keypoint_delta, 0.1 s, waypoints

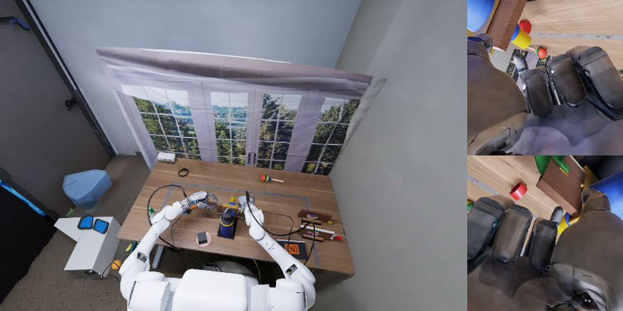R 81 1134 620, -6 100 -1, -21 -2 -98, 32, tips -47 -147 227, -42 -188 226, -17 -148 123, 4 -150 118, 19 -160 112. L -80 1133 654, 75 64 -14, 18 1 98, 32, tips -69 139 224, -69 181 224, -34 144 124, -13 145 122, 3 152 113. Camera 1280, 3 72 69, 100 -4 0

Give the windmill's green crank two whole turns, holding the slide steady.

R550476518445497479446479471t500499500i500501500l500500500 L499500500501500505499500496t500501500i501499500
